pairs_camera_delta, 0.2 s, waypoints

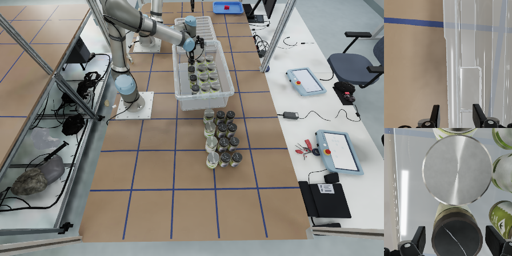R -4 -539 1340, 1 50 87, 11 86 -50, 74. L 4 -1234 1740, 1 50 86, 10 86 -50, 44. Camera 997, -2 -50 -87

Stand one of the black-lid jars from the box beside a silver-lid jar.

R: position x=+0 y=+5 z=+9 rotation rx=+0.0 ry=+0.3 rz=-0.2 grip=-40 | L: position x=+0 y=+0 z=+0 rotation rx=+0.5 ry=-0.2 rz=+0.0 grip=+1
